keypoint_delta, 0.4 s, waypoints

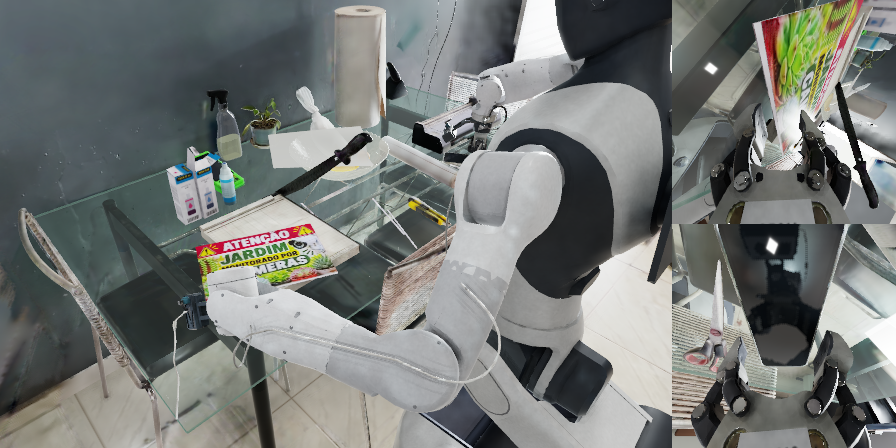R 466 718 1392, -1 100 0, 26 0 96, 95. L -184 683 730, -10 63 77, -22 -77 60, 45. Camera 727, 0 57 82, 100 0 0

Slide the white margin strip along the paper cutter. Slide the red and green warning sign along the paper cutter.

R500504501502500502498500494 L501501500501503497499497503
